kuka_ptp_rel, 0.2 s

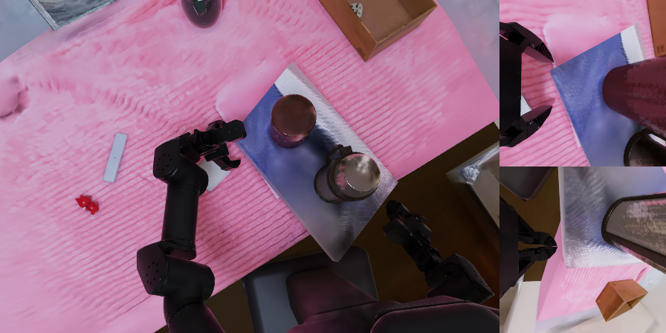R joints 46 -20 12 -125 27 36 3, 225 -246 37, 64 -1 -77, 50 -75 43, 0. L joints -38 24 -43 -48 -16 3 -62, 494 172 12, 4 -47 -88, -100 -9 0, 94. Camera 282 170 1183, 12 -3 -99, -20 -98 0

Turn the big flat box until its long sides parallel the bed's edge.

R: PTP_REL {A1 -0.07, A2 0.00, A3 -0.04, A4 -0.08, A5 -0.07, A6 0.10, A7 0.01}
L: PTP_REL {A1 0.08, A2 0.22, A3 0.07, A4 -0.32, A5 0.05, A6 0.07, A7 -0.09}
